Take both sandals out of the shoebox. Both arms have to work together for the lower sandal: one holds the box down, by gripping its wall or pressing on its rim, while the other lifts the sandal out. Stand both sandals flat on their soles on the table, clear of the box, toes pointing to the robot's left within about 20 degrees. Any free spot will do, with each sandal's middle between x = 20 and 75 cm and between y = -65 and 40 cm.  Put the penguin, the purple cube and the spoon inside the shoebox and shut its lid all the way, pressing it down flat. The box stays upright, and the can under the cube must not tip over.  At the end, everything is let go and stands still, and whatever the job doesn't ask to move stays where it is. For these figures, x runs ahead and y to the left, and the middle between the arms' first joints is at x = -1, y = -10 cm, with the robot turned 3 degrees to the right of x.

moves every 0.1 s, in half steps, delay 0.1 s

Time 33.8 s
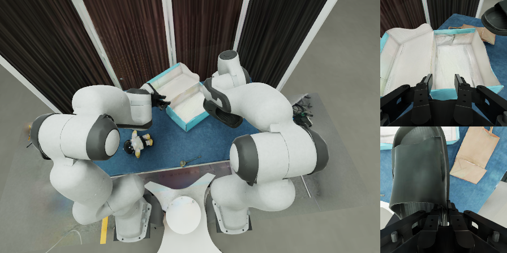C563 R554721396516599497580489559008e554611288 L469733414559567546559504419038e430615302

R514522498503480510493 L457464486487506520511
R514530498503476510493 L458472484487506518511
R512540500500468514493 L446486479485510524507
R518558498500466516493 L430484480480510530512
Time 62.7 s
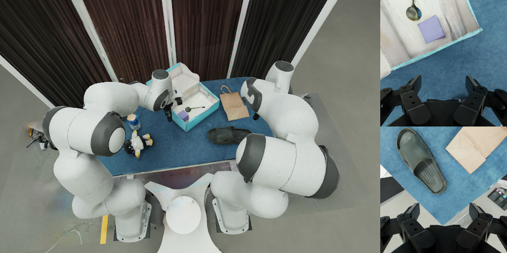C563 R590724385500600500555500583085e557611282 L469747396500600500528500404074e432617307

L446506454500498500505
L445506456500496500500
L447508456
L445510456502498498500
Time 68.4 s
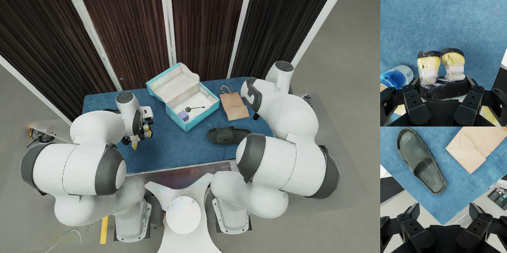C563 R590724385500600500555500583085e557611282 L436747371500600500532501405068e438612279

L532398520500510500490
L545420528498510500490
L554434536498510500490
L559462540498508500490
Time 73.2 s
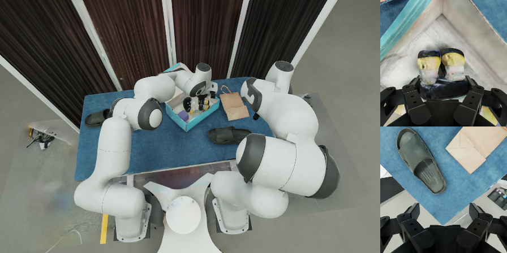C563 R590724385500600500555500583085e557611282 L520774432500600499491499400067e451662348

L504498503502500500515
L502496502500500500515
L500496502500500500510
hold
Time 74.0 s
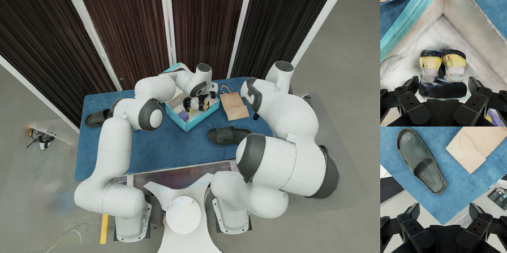C563 R590724385500600500555500583085e557611282 L520774432500600500491500400083e451661348

L500462500
L500426500
L498390498
L497386495
L494390497497494494495
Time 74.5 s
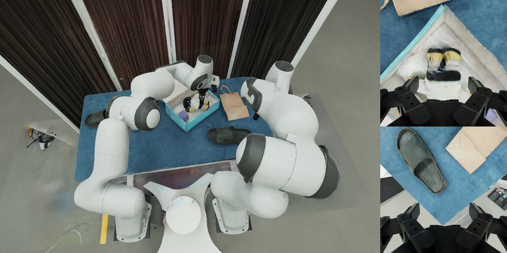C563 R590724385500600500555500583085e557611282 L520757433500600500491500400083e450654344

L490390497497488490495
L484390498496482483486
L482392496495478481490
L468410498493476481482
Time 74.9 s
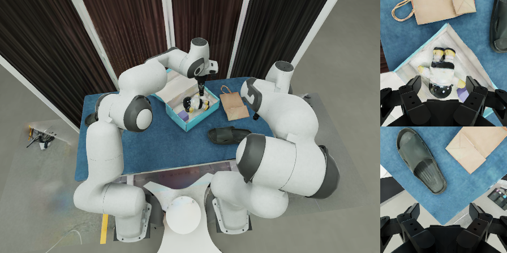C563 R590724385500600500555500583085e557611282 L519733433509600499502498400071e445643338

L454424498493476481490
L444454496495478481484
L438470496496482483493
L436490495498484486487
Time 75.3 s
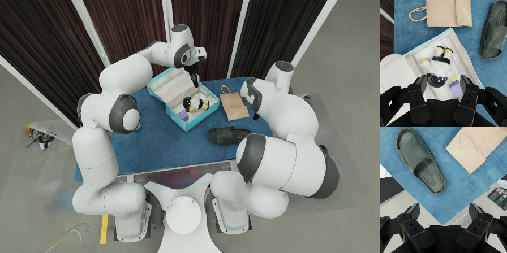C563 R590724385500600500555500583085e557611282 L507718433524597497520492402050e436633332

L434496499498486488494
L434500499498486488490
L436502497498486488495
L434502497498486488488
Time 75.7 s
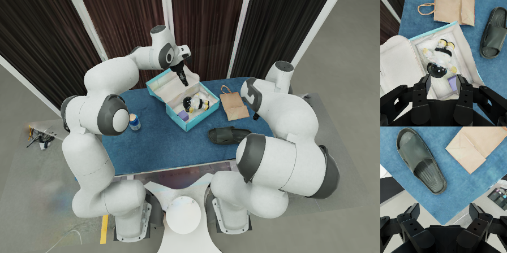C563 R590724385500600500555500583085e557611282 L494717433532595497528488405041e430629327

L432500497498486488493
L434498499498486488488
L434500499498486488495
L436500499498486488490
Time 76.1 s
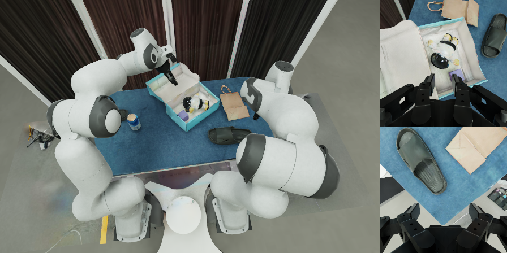C563 R590724385500600500555500583085e557611282 L480717433541591499537483409028e425626322

L434502499498486488494
L432500499497486490488
L432500497497486490493
L434502499498486488488
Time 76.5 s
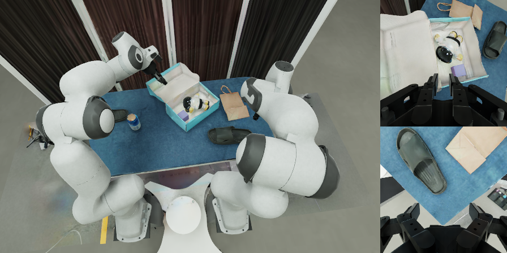C563 R590724385500600500555500583085e557611282 L464717433550587503546476414014e420624319

L434506499498486486494
L436518499496484485488
L440526498496482485493
L452544499496482485492
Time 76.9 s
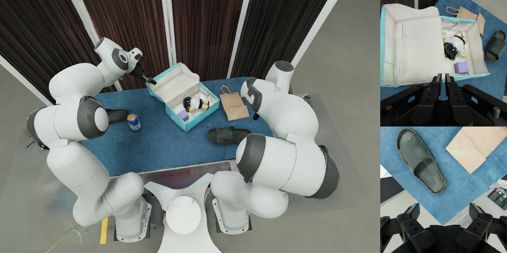C563 R590724385500600500555500583085e557611282 L451719433557582506552470420005e416624318

L459554503496480483500
L473564502496482485500
L479568503498484488500
L492568503498484488500
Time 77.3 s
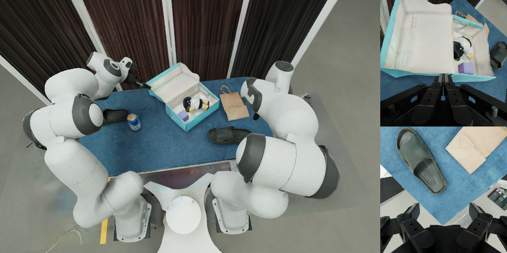C563 R590724385500600500555500583085e557611282 L443732433565575512559460430001e410627321

L495570503498484488499
L494570501498486488499
L494568503499486490499
L494566503499486490499
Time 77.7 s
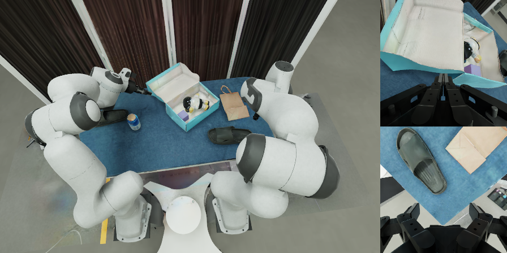C563 R590724385500600500555500583085e557611282 L442747433570569519563453438001e405633327

L496560501497488490499
L498540502499492492499
L495526503501494496499
L497518504500494498499
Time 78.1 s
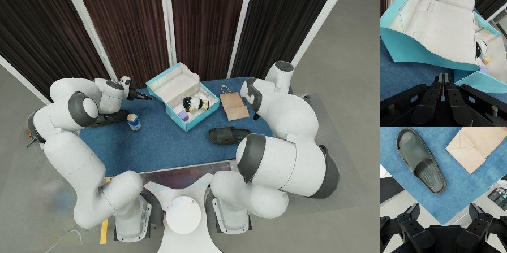C563 R590724385500600500555500583085e557611282 L441756433572565523564448443001e401638331

L500524500499494496499
L498528502499494496499
L498524502501496496499
L497518504501496496499
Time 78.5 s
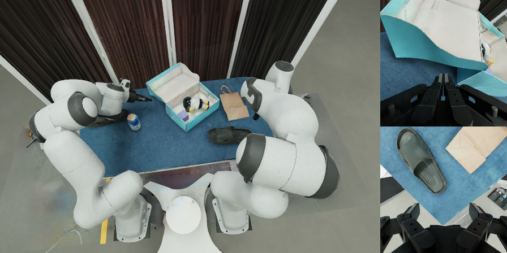C563 R590724385500600500555500583085e557611282 L441761433573563525565446446001e399641332

L500514502
L498514502500496498499
L500514502
L498516502500496498499
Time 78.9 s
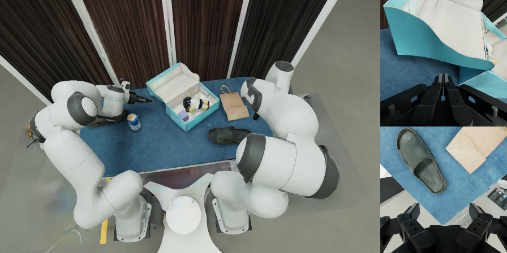C563 R590724385500600500555500583085e557611282 L441763433574562526565445447001e398643333

L498512500
L498506502
hold
hold
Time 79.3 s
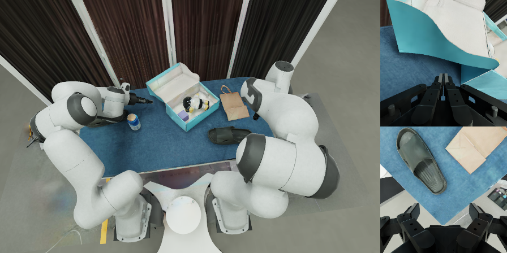C563 R590724385500600500555500583085e557611282 L441765433574562527565444448001e397644334

hold
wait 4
L508506503
L514512504
L533528511
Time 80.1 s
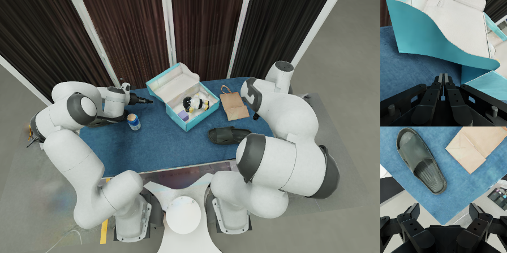C563 R590724385500600500555500583085e557611282 L441765434574561527565444448001e397645334

L546540518
L548540521
L538532517
L518508513
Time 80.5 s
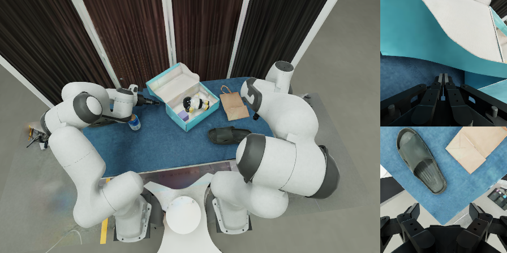C563 R590724385500600500555500583085e557611282 L451774437574562527565444448001e399650340

L509494511
L498476512
L492464511
L491452507
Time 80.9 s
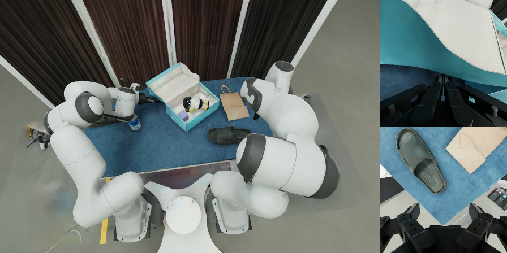C563 R590724385500600500555500583085e557611282 L451770440574561528565445448001e400650340

L494448503
L499446496
L503444492
L508446487
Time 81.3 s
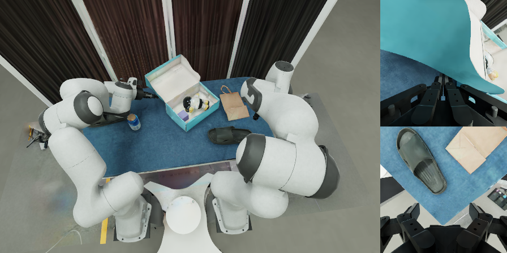C563 R590724385500600500555500583085e557611282 L451759440574562528565445448001e402643336

L512448484
L517452476
L520452472
L524456469
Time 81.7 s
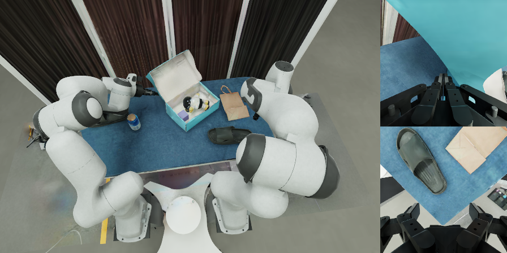C563 R590724385500600500555500583085e557611282 L454749437574562527565445448001e406636330

L527460467
L529468462
L530472460
L532480458
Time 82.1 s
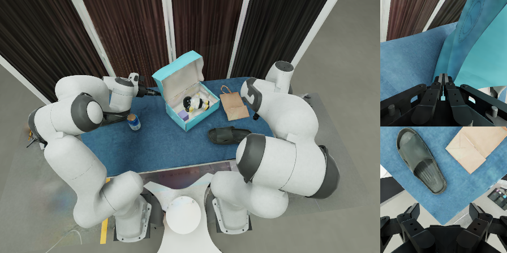C563 R590724385500600500555500583085e557611282 L460742430574562527565444448001e410629324

L534488456
L534502456
L532508456
L535502454
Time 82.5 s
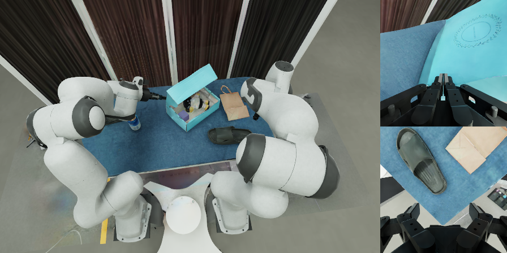C563 R590724385500600500555500583085e557611282 L467742421574562527565444448001e415624318

L539492451
L545484450
L547484452
L552492459
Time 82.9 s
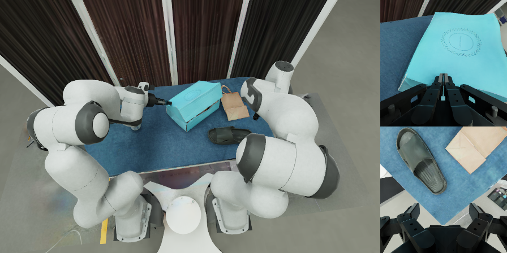C563 R590724385500600500555500583085e557611282 L476739411574561527565444448001e420621313

L557496465
L562504472
L562506474
L556518477
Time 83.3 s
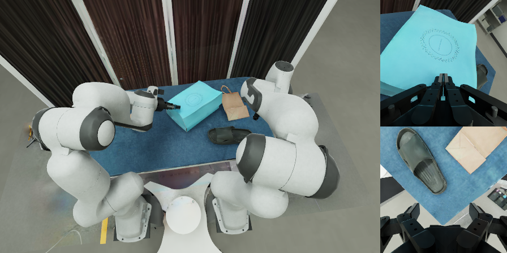C563 R590724385500600500555500583085e557611282 L488740405574561527565444448001e425619311

L547526484
L527522494
L510516499
L504514501
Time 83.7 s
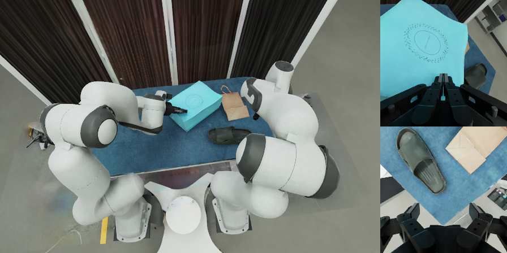C563 R590724385500600500555500583085e557611282 L496744402574562527565445448001e425621315

L505524497
L504526499
L500522502
L500518502
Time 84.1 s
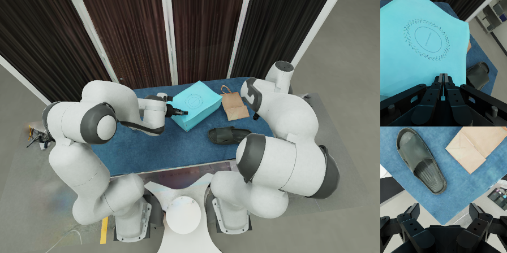C563 R590724385500600500555500583085e557611282 L497749401574562527565444448001e424623318

L500516500
L502514500
L502514500
L502514502
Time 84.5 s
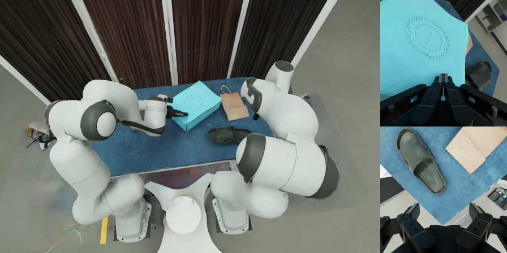C563 R590724385500600500555500583085e557611282 L497751401574562527565444448001e423625321

L500512500
L498510500
L498510500
L498508500
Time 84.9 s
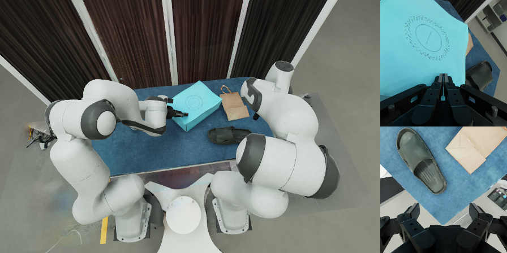C563 R590724385500600500555500583085e557611282 L497752401574561527565444448001e423625321

L498508500
L500508500
L498508500
L498508500
L498508500
L498508500
L498508500
L498508500
L500508500
L498508500
L487472490498500500514
L476434481498500500514
L455404460500500500540
L443406446500500502538
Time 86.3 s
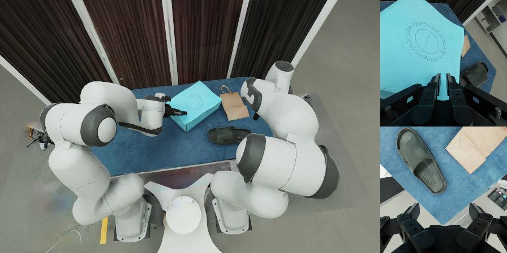C563 R590724385500600500555500583085e557611282 L492740399574561528565445448015e429619307

L438416439498500500540
L439412445498500500540
L466448467498502500540
L492486487498502500540
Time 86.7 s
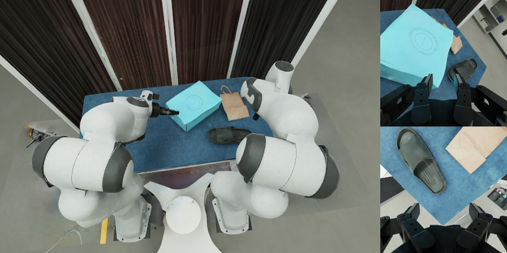C563 R590724385500600500555500583085e557611282 L481724388573562527566445448045e441613283

L503508505500500498540
L499500504502500498531
L500494500500498500523
L500496498500500500515
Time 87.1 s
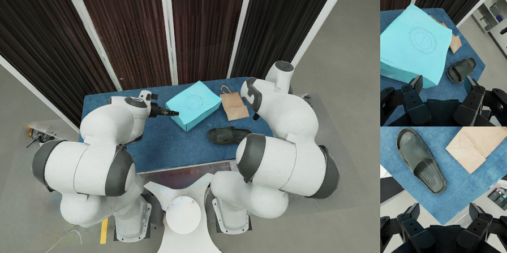C563 R590724385500600500555500583085e557611282 L482726389574562527565444448074e442613281

L500498500500500500507
hold
hold
hold
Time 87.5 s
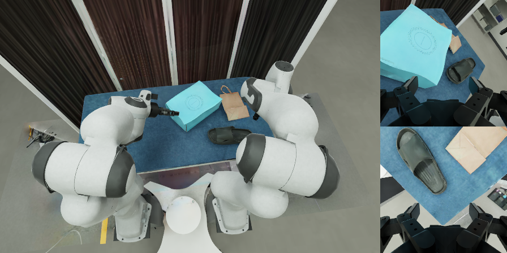C563 R590724385500600500555500583085e557611282 L482725389574562527565444448085e443613281

hold
hold
hold
hold
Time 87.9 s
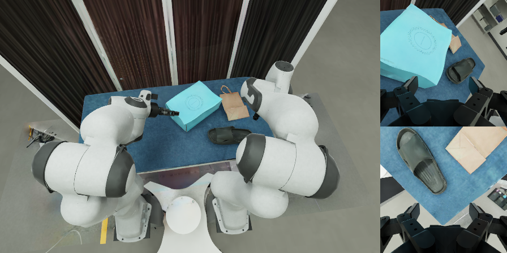C563 R590724385500600500555500583085e557611282 L482725389574562527565444448085e443613281

hold
hold
hold
hold
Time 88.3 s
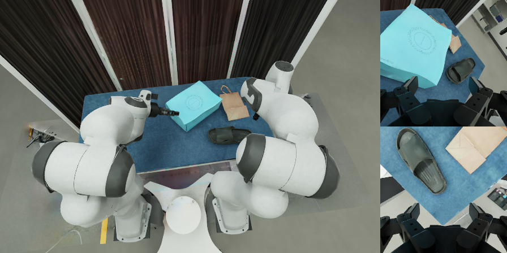C563 R590724385500600500555500583085e557611282 L482725389574561527565444448085e443613281

hold
hold
hold
hold
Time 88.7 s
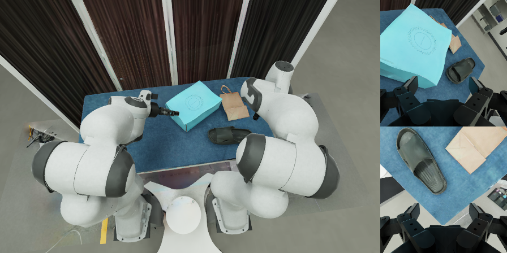C563 R590724385500600500555500583085e557611282 L482725389574562527565444448085e443613281

done
